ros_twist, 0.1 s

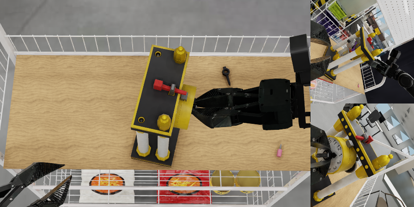R 555 -48 166, 4 95 -30, 85 -18 -49, 20. L 423 194 186, 62 -76 -20, -75 -50 -43, 21. Camera 238 30 1025, 35 0 -94, 1 -100 0

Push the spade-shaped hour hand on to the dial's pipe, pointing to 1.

right_twist: {linear: {x: 0.000, y: 0.000, z: 0.000}, angular: {x: 0.00, y: 0.00, z: 0.00}}
right_gripper: {position: 0.033}
left_twist: {linear: {x: 0.000, y: 0.000, z: 0.000}, angular: {x: 0.00, y: 0.00, z: 0.00}}
left_gripper: {position: 0.021}
